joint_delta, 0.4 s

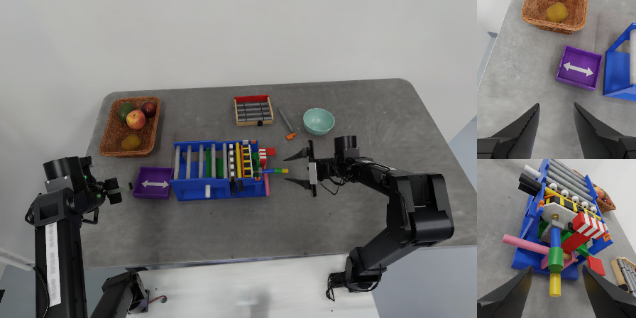R joints -3 88 43 -9 -63 -87, 323 -162 119, 29 86 -43, 86 -3 51, 55. L joints 14 51 60 -61 6 3, 233 349 226, 58 8 -81, 16 -99 2, 35. Camera -134 23 865, 57 -4 -82, -8 -100 -1

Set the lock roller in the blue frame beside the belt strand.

R394503604181477295501 L500500500500500500499
